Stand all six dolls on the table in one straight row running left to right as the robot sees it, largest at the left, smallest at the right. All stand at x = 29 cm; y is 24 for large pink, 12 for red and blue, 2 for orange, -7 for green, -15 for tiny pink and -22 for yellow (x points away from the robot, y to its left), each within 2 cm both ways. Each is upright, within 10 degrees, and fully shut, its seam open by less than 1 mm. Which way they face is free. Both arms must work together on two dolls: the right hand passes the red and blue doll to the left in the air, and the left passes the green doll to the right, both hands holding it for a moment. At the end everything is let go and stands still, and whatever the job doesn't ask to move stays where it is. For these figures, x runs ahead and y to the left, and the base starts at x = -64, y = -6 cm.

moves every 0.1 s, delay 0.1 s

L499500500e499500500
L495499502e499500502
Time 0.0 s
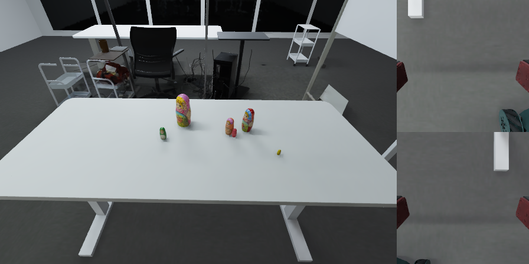C540 R603716297503590543600498498086e607633195 L395721277498591541600504498086e391629179 E500540

L491498502499499499500e497501503
L488498502498499499500e495501505
L485498501497500499500e493501505
L483496503497500498500e491501507
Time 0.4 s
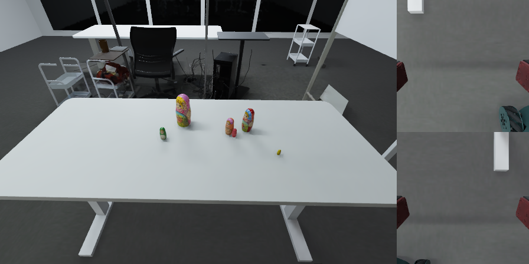C540 R603716297503590543600498498086e607633195 L391721276499593538600502498086e389629180 E500540

L481495504497499497500e489500507
L481493505497500496500e488500508
L481490506498501495500e487500509
L482487508499501495500e486499509
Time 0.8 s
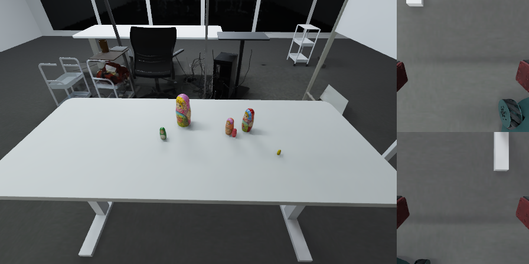C540 R603716297503590543600498498086e607633195 L383719276504594533600497498086e384629183 E500540

L485483511499501494500e485499510
L487479514500503492500e484499512
L489475516502504491500e483498512
L492470518503505491500e483497512
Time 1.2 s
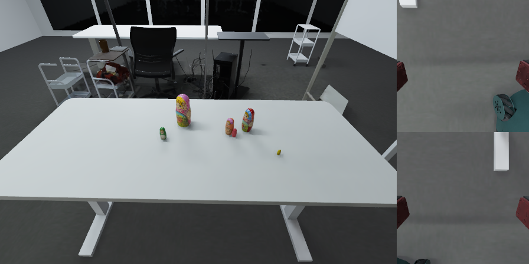C540 R603716297503590543600498498086e607633195 L377712280515594531599486494086e377628187 E500540

L495464521505507490500e483497513
L498459523507507490500e483496512
L500454524509508490500e483496512
L503449524510511490500e484495513
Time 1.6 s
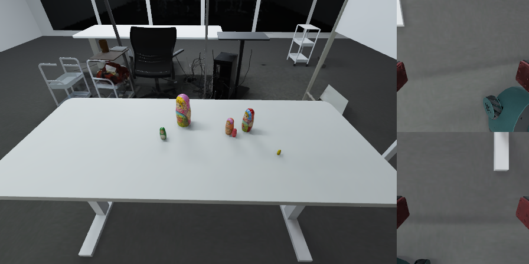C540 R603716297503590543600498498086e607633195 L376697289532588535594472483086e370626192 E500540

L505443524512511490500e484495514
L507439523514512490500e485494512
L508437520515513491500e485494512
L510434517517514492500e485493512
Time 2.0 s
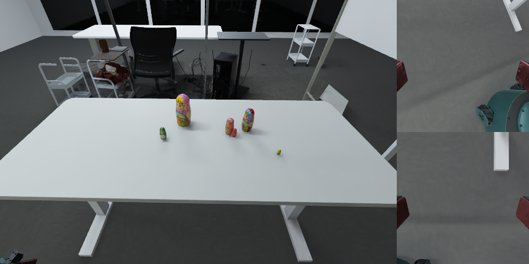C540 R603716297503590543600498498086e607633195 L378673298552574542584463461086e363624197 E500540

L511433513518514493500e486493511
L511433508518514494500e487493511
L511435504518514495500e488493511
L510438501518514495500e489493511
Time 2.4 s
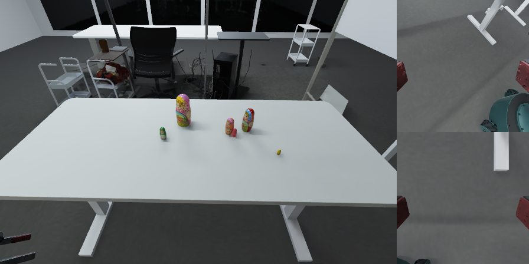C540 R603716297503590543600498498086e607633195 L383644302569556546569469435086e357620202 E500540

L510441498517514496500e490493510
L510446495517512497500e491494508
L509452492516511498500e493495506
L508459491514510499500e494495506
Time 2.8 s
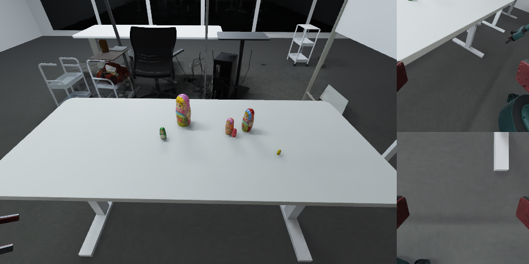C540 R603716297503590543600498498086e607633195 L387620301581540544553484417086e352618205 E500540

L507465492512508499500e495496505
L506472493509507499500e496497504
L504481494507505500500e497498503
L502489496505503500500e499499501
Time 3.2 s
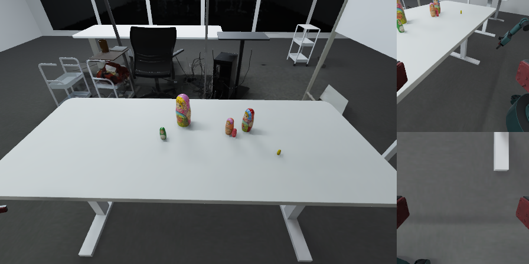C540 R603716297503590543600498498086e607633195 L390607297586533539543496410086e350616207 E500540

L501495499e500500501
L500498500
hold
L500498500
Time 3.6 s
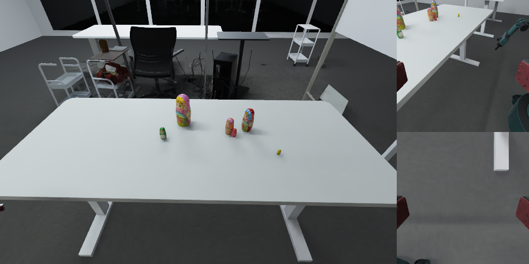C540 R603716297503590543600498498086e607632194 L390605297587531539541498409086e349615208 E500540

L501498500
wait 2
R505497500501500499500e503499497
R517487501505502498500e510496489
R531473502510503497500e519492479
R542458501513502495500e528486471
R545442501516501494500e535479465
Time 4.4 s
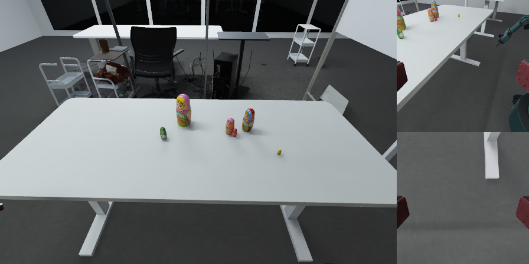C540 R612707298507585552600495495086e613629188 L390605297587531539541499409086e349615208 E500540

R539427501519499495500e540472461
R527415501521495496500e543464461
R510405500521491498500e545457463
R490400497520487500500e544451468
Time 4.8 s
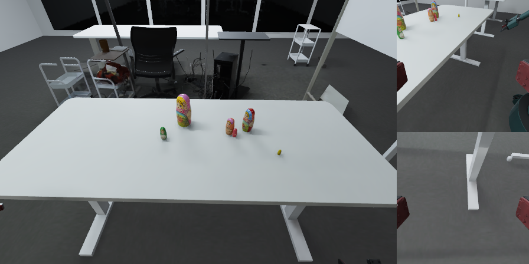C540 R626673299509565576599491496086e630616172 L390605297587531539541499409086e349615208 E500540

R470400494518483502500e542448475
R456405489515481504500e539447482
R448414484512481506500e534449489
R446426481509481507500e529454495
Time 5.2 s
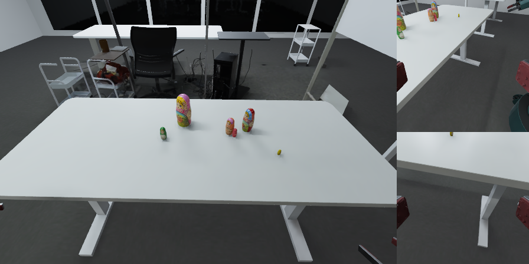C540 R612630296485542589598494519086e647595162 L390605297587531539541499409086e349615208 E500540

R451440481507483507500e523462499
R461455484505487505500e516473502
R478475490502493502500e509485502
R492492496e503494501
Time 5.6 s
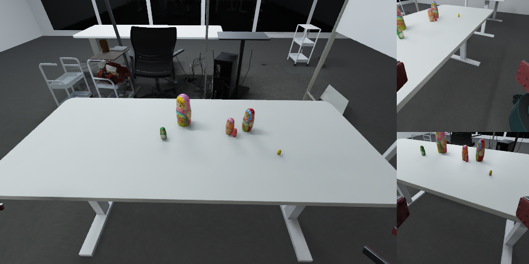C540 R593605289462531587592500540086e656581161 L390605297587531539541499409086e349615208 E500540

R498499499
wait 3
B505500501
B510500501
B515500500
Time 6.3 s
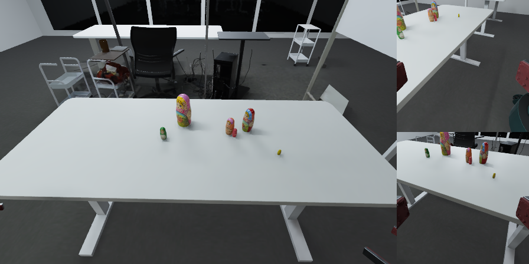C540 R592604289461531587591500541086e657580162 L390605297587531539541499409086e349615208 E500540

B518500500
B519500500
B519500499
B519500499
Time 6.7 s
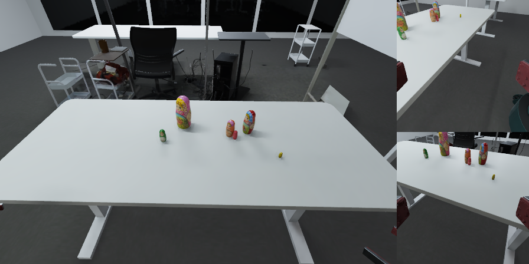C540 R592604290461531587591500541086e656579163 L390605299587531539541499409086e349615210 E500540

B519500500
B519500500
B518500499
B518500499
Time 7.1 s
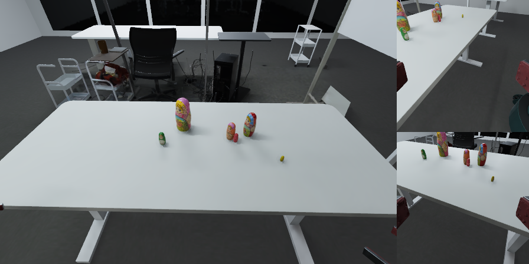C540 R593603289461531587591500541086e658578162 L391604297587531539541499409086e350614208 E500540

B518500500
B519500500
B519500499
B519500499
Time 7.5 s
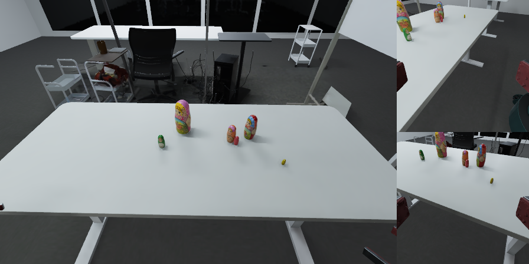C539 R589602289458531586590500544086e657577164 L387603291586531541544499410086e348613201 E500540

B519500499
B519500499
B519500500
B518501500
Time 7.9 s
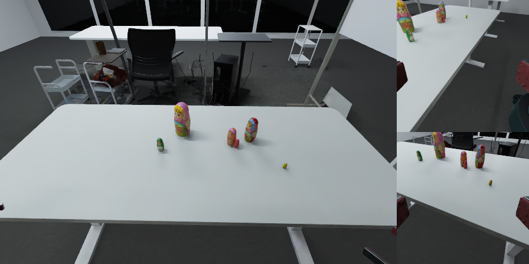C539 R593602289460531586591500542086e659578163 L391603296586531539542499409086e351614207 E500540

B518501499
B518500499
B519500499
B519500500
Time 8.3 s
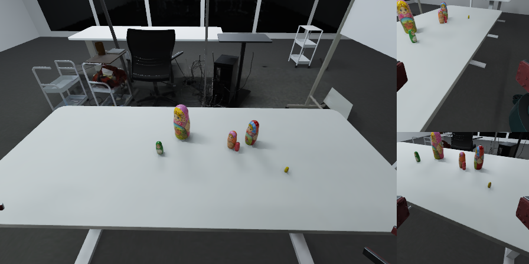C540 R593605289461531587591500541086e658580163 L391606297587531539541499409086e350616208 E500540

B519501500
B519501499
B519500499
B519501499
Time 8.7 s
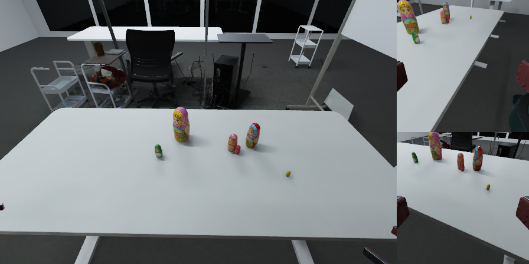C540 R594603288461531587591500541086e658579161 L392604298587531538541499409086e351614209 E500540

B519501500
B518501500
B518501499
B518501499
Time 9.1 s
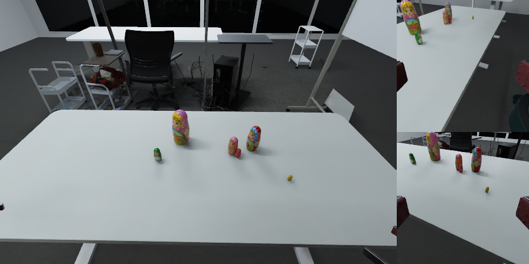C540 R592605287461531587591500541086e656580160 L390606296587531538541499409086e349616207 E500540

B519501499
B519501499
B519501500
B519501500
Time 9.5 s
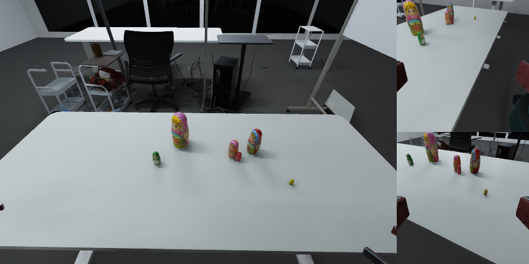C540 R593605290459531586590500543086e660581164 L391606294586531540543499410086e352617205 E500540

B518501499
B518501499
B518501499
B519501499
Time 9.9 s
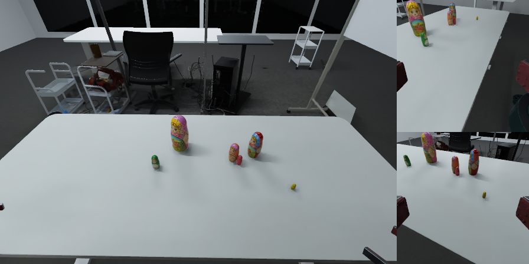C540 R594604290460531586591500542086e660579164 L392605296586531540542499409086e352615206 E500540

B519501500
B519500500
B519500499
B519501499
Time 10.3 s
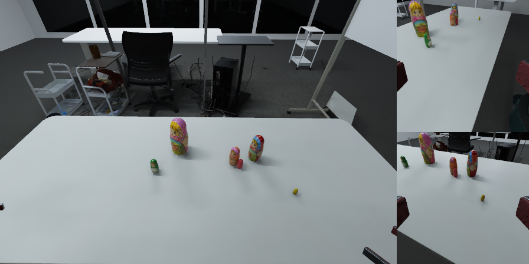C540 R592602293461531587591500541086e656578166 L390603303587531538541499409086e349613214 E500540

B519501499
B519500500
B518500500
B518500499
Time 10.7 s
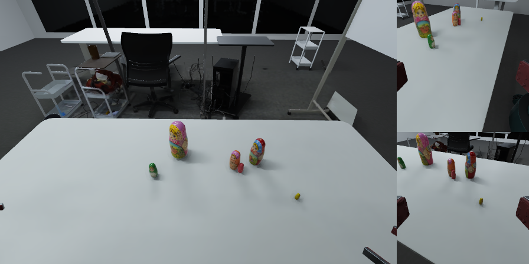C540 R592605289461531587591500541086e657580162 L390606297587531539541499409086e350616207 E500540

B518501499
B519501499
B519500500
B519500500
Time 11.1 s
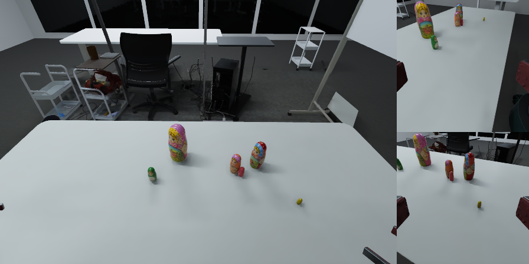C541 R594605287460531586591500542086e660580161 L392606292586531540542499409086e352616203 E500540

B519500499
B519500499
B518500499
B518500500
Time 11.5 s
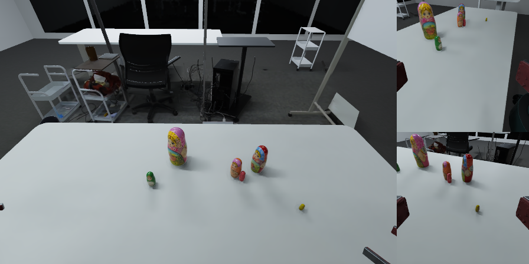C540 R593605288460531586591500542086e659580162 L391606294586531540542499409086e351616204 E500540

B518500499
B519500499
B519500499
B519500499
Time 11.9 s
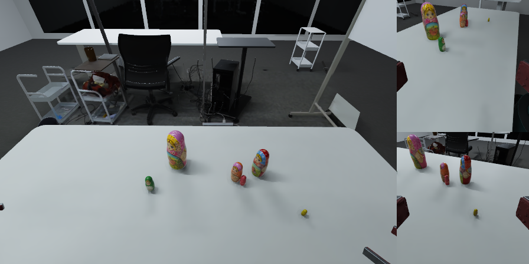C540 R592605287462531587592500540086e655581159 L390606298587531537540499408086e348617210 E500540

B519500500
B519500500
B519500499
B519500499
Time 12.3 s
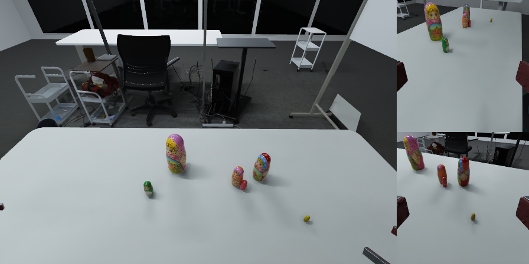C540 R594604289461531587591500541086e659579162 L392605296587531539542499409086e352615207 E500540

B518500499
B518500499
B518500499
B518500499
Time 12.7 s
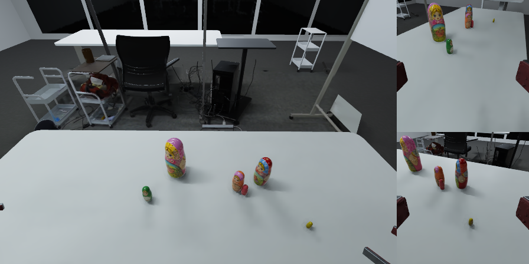C540 R594603291460531586591500542086e660578164 L392604297586531540542499409086e352614207 E500540

B519500500
B519500500
B519500499
B519500499
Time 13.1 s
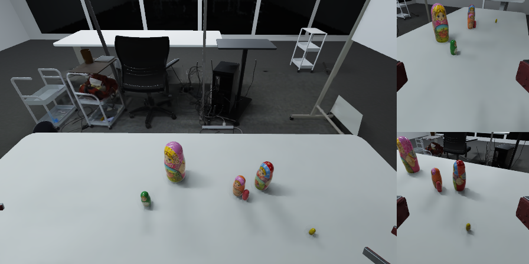C540 R592604289461531587591500541086e657580162 L391605298587531539541499409086e350616209 E500540

B519500500
B518500499
B518500499
B518500500
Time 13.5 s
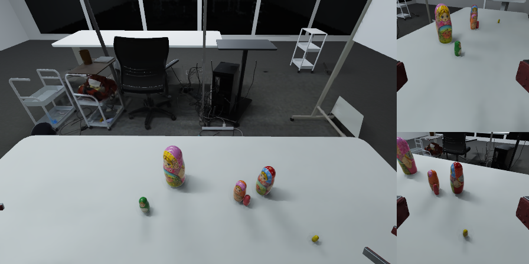C540 R594602289460531587591500542086e659577163 L392603296586531539542499409086e352613207 E500540

B519500499
B519500499
B519500500
B519499499
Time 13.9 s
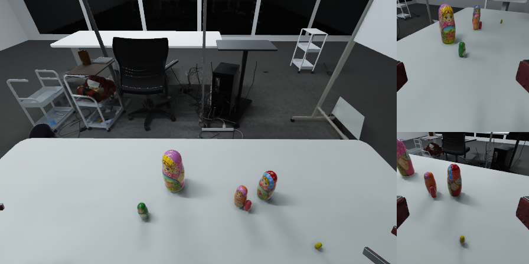C540 R593602290460531586591500542086e658578163 L391603296586531539542499409086e350614207 E500540

B519499499
B519499499
B514499500
B508500500
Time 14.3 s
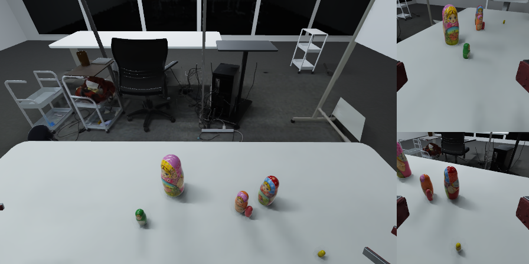C540 R593605289460531587591500542086e658580162 L391606296586531539542499409086e350616207 E500540

hold
hold
E500609
E500609
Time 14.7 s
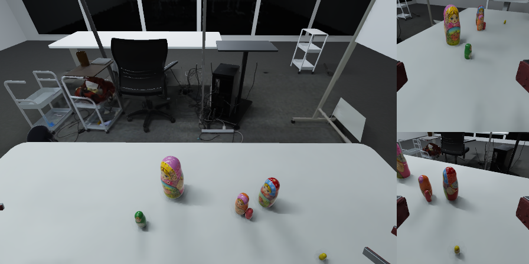C540 R593605289460531587591500542086e658580162 L391606296586531539542499409086e350616206 E500543

E500562
E500514
hold
hold
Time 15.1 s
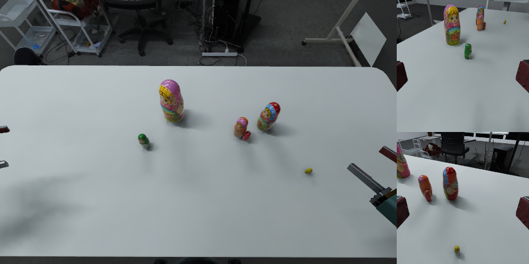C561 R593598286461531587591500541086e657574160 L391599295587531539541499409086e350609206 E500562

R502510501498502500500e497506500
R505534503495507499500e491521502
R502559504491512499500e483538507
R494569503489513498500e477549513
R484565502490511496500e474550518
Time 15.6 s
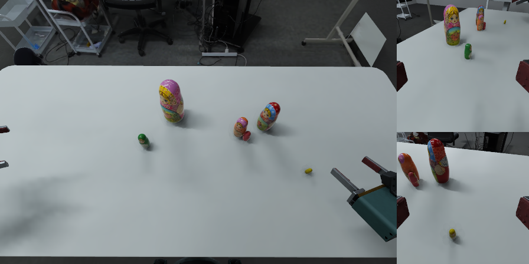C561 R594617287473541587596502529086e653584162 L391599295587531539541499409086e350609206 E500562

R479551501492508496500e476542519
R484529501496504498500e484526514
R493510501e494509505
R499502501
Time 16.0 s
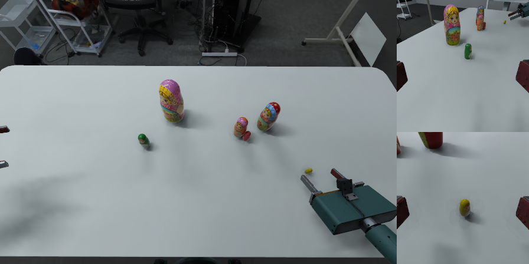C561 R587635288483550585598500520086e644599168 L391599295587531539541499409086e350609206 E500562

hold
hold
hold
R499504504500500500460
R499508508500500500460
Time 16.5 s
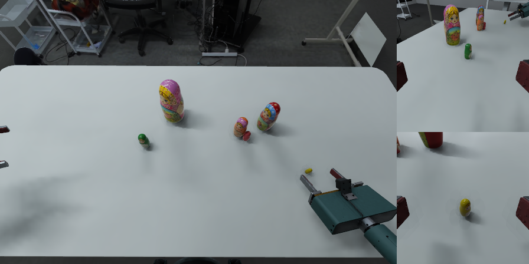C561 R587636288483550585598500519079e644599169 L391599295587531539541499409086e350609206 E500562

R499509509500500500472
R499509508500500500489
R499508507500500500495
R499507507
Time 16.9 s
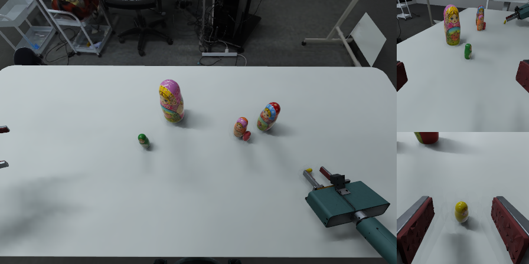C561 R587639292484550585598499519045e643602172 L391599295587531539541499409086e350609206 E500562

R499507506
R499506506
R499504504
R500503503
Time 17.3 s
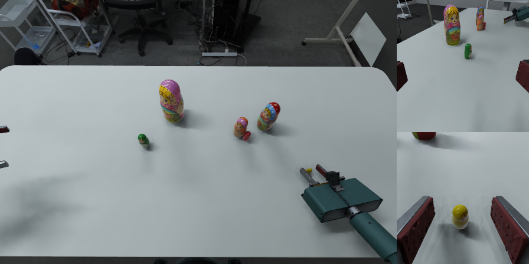C561 R587642294484550585598499519044e642604174 L391599295587531539541499409086e350609206 E500562

R500504503
R500502502500500500460
R500500500500500500460
R500500500500500500472
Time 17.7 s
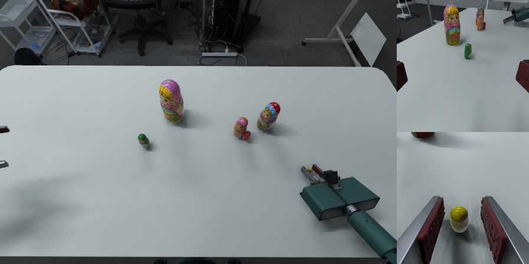C561 R587643295484550585598500519020e642605175 L391599295587531539541499409086e350609206 E500562

R500500500500500500489
R500500500500500500489
R500500500500500500489
R500497500
R500494500
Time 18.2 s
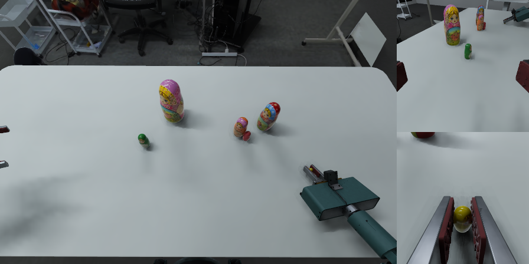C561 R586643295484550585598500519012e642605175 L391599295587531539541499409086e350609206 E500562

R500490500
R500487500
R500486500
R500493500
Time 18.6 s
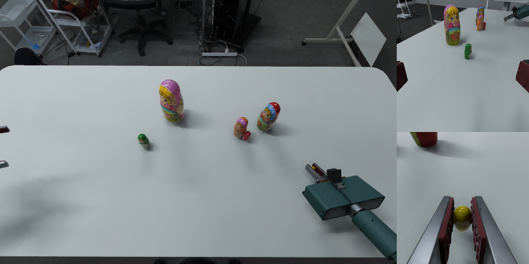C561 R586639295483550585598500519012e643605176 L391599295587531539541499409086e350609206 E500562

hold
hold
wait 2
R491502500e495506504
R467508502499498501490e485519515
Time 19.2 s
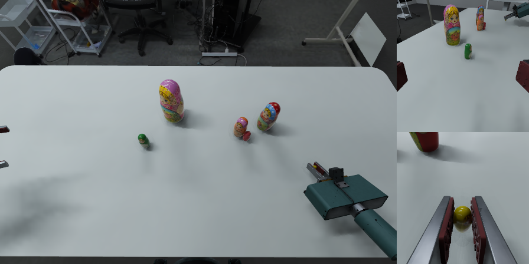C561 R585637295483550585598500519012e643606178 L391599295587531539541499409086e350609206 E500562

R437510503498495502490e473531530
R418505502499492502490e465535541
R414498500501490500490e463531545
R427493499502490499490e467523541
